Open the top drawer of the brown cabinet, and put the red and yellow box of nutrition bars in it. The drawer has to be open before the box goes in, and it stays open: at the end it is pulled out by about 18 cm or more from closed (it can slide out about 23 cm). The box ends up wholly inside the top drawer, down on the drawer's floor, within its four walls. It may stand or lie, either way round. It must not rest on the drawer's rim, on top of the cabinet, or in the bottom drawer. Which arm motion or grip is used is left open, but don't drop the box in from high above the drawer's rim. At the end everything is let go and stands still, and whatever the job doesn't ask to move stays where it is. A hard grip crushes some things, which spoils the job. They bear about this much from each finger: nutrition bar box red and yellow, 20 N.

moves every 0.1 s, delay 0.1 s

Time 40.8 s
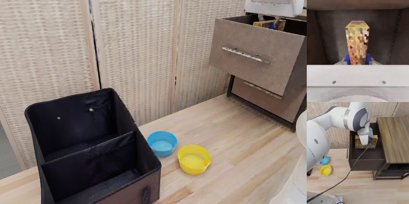C531 R607545460515599507554498416030e605477337

R501541506
R501540507
R501538507
R502533508
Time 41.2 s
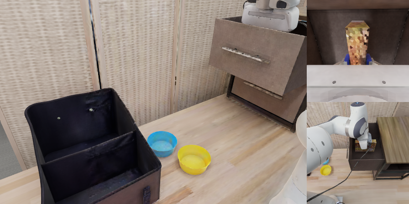C531 R606556460515599507555498416030e604477338

R502529507
R502521507
R502515507
R502510507
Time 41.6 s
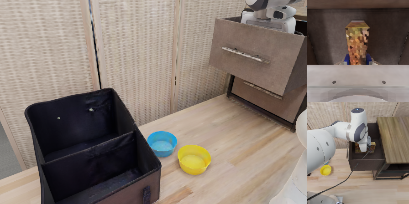C531 R606562460515599507555498416030e604477340

R503507508
R503506508503500500531
R503506508503500500531
R502506507502500500518
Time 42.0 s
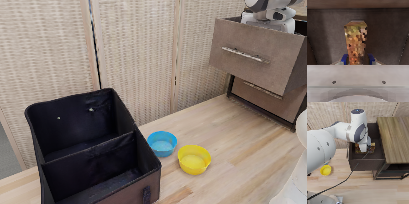C531 R606563460515599508554498416057e604477340

R502506507
R502506507
R502506507
R502506507
R502487507
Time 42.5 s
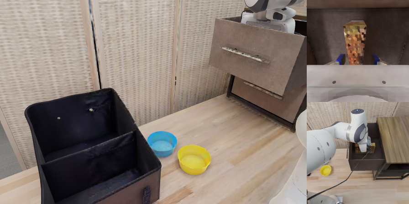C531 R607563460515599508554498416059e604477340

R502469506
R500445505
R499427500
R495417496
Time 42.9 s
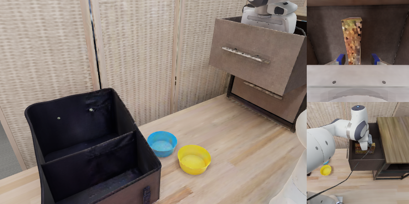C531 R607553462516598510553500415059e604477338

R492414493
R493439494
R494464495498497501500
R495486497498497501500
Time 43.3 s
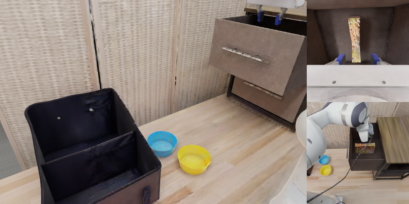C531 R607532461516598512553501415059e605477335

R495497498497497501500
R495499499497497501500
R495499499497497501500
R495499499497497501500
R495499499497497501500
R495499499497497501500
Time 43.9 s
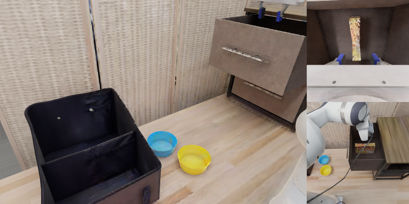C531 R607532461516598511553501415059e605477334

R495498500498497501500
R495498501
R497498501
R498498501
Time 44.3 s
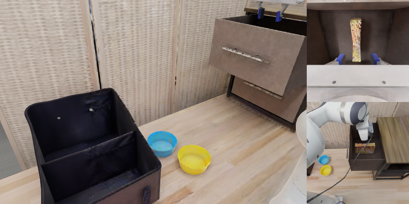C531 R606532460516598510555500416059e605477335

R498498501
R498498501
R498499501
R498499501
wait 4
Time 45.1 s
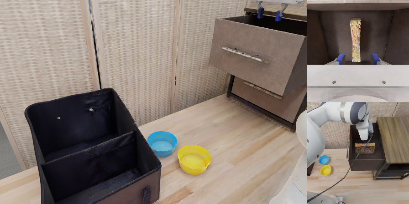C531 R605532460515598510555500416059e605477335

hold
hold
hold
hold
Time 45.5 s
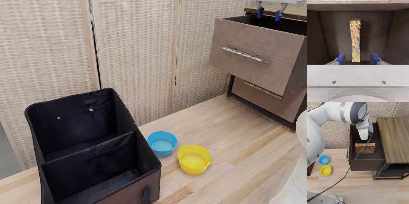C531 R605532461515598510555500417059e605477335

hold
hold
hold
hold
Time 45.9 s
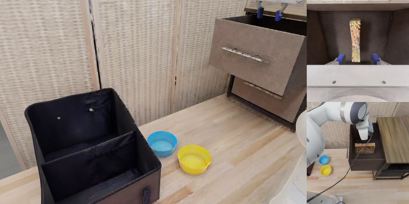C531 R605532461515598510555500417059e605477335

done
